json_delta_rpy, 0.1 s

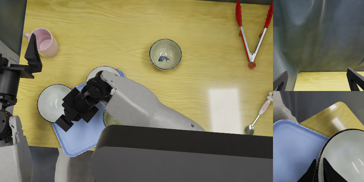R 222 279 93, -41 55 -73, 60 76 24, 11. L 383 365 365, 100 0 -7, 0 -100 0, 89. Camera 160 55 1006, 18 1 -98, 7 -100 0

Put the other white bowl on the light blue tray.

{"right": {"position": {"x": -0.7, "y": 0.0, "z": -7.0}, "grip": 0.00}}
